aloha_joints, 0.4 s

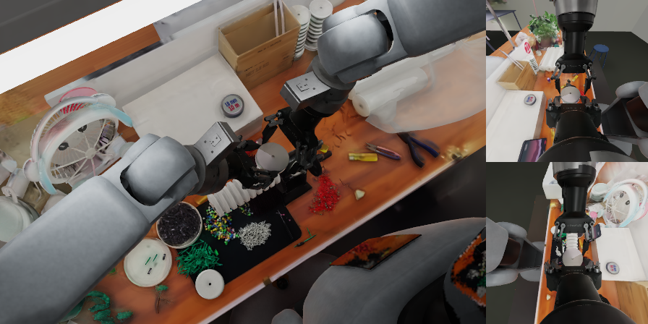R joints -106 -64 65 122 89 -21 -26, 322 -32 273, -2 38 -92, 100 4 -1, 80. L joints -42 -34 89 -125 -75 30 21, 328 -19 277, 3 -67 -74, -100 -4 0, 64. Camera 113 169 996, 31 -18 -93, -52 -86 0
[-0.727, -0.599, 1.560, -2.179, -1.317, 0.521, 0.375, 0.63, -1.854, -1.108, 1.129, 2.137, 1.557, -0.367, -0.461, 0.79]

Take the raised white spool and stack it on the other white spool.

[-0.727, -0.599, 1.560, -2.179, -1.318, 0.521, 0.375, 0.51, -1.849, -1.108, 1.127, 2.139, 1.559, -0.374, -0.453, 0.80]
